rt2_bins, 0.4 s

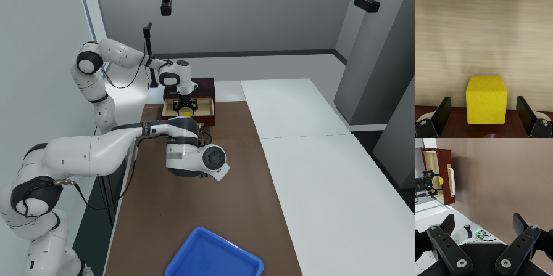R 534 -121 337, -11 71 -70, 2 -70 -72, 88. L 469 447 159, 0 1 -100, 100 3 0, 87. Camera 518 -905 1111, 5 76 -65, 100 -6 0

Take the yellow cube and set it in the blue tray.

0 128 128 128 128 128 128 0 128 128 125 128 128 128 1
